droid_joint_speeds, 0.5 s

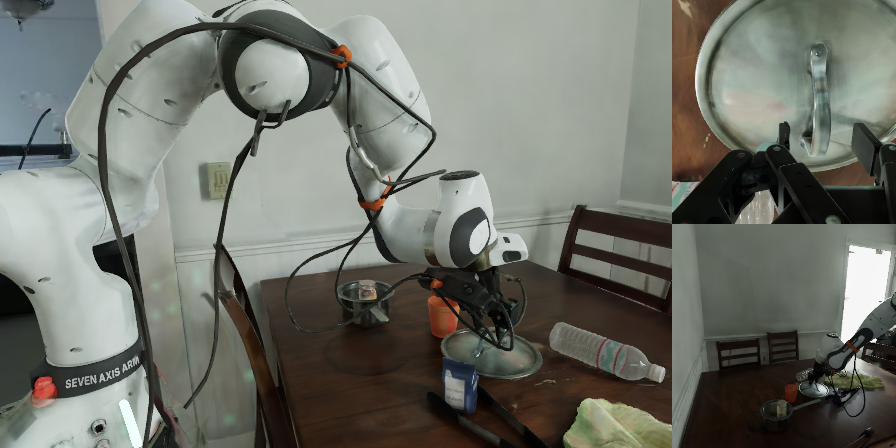R joints -62 45 34 -109 -47 161 16, 620 -300 84, 31 -6 -95, 22 98 1, 50. Camera -127 -606 482, 70 68 -21, 69 -72 -4

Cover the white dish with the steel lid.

[-0.08, -0.11, 0.09, -0.07, 0.06, -0.06, -0.04, 0.31]
